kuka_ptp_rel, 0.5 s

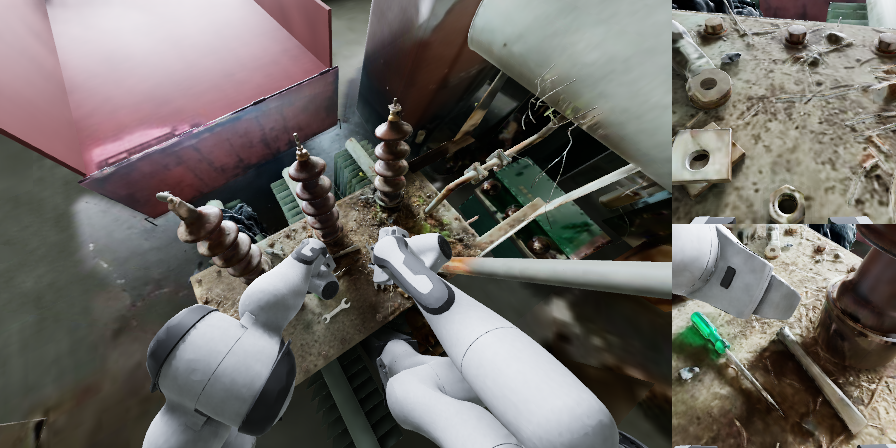R joints 7 -18 -3 -161 54 143 -68, 379 -195 213, 16 52 -84, 96 -29 0, 52. L joints -52 25 20 -140 87 152 -107, 413 75 42, 51 36 -78, 58 -82 0, 36. Camera 209 -42 962, 39 -3 -92, -9 -100 0

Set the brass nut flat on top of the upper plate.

R: GRIP(52.8)
L: PTP_REL {A1 0.05, A2 0.56, A3 -0.24, A4 0.33, A5 0.02, A6 0.49, A7 -0.25}
L: GRIP(36.1)
